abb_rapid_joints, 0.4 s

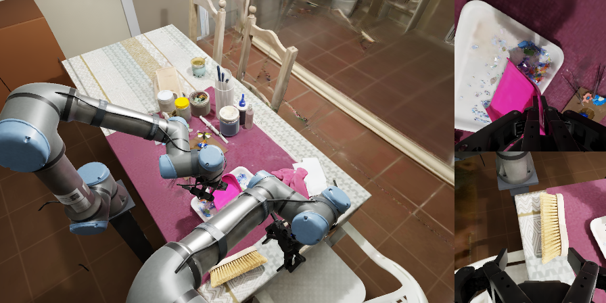R joints -77 -93 -108 -98 103 -161, 357 -300 166, -52 10 -85, 18 98 1, 87. L joints -117 -91 -121 -59 104 119, 357 51 118, 9 24 -97, -55 82 15, 6. Camera 79 -459 1082, 35 50 -79, 82 -58 0
T_ROB_R: MoveAbsJ [-77.5,-93.5,-108.2,-98.4,102.5,-161.2], vmax, fine, tool0;
T_ROB_R: g_MoveTo 86.9;
T_ROB_L: MoveAbsJ [-116.8,-91.1,-121.3,-59.1,104.3,119.5], vmax, fine, tool0;
T_ROB_L: g_MoveTo 5.7;

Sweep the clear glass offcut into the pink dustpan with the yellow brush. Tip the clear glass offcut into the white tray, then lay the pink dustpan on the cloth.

T_ROB_R: MoveAbsJ [-79.9,-94.1,-105.1,-101.3,101.3,-163.3], vmax, fine, tool0;
T_ROB_R: g_MoveTo 87.1;
T_ROB_L: g_MoveTo 0.0;
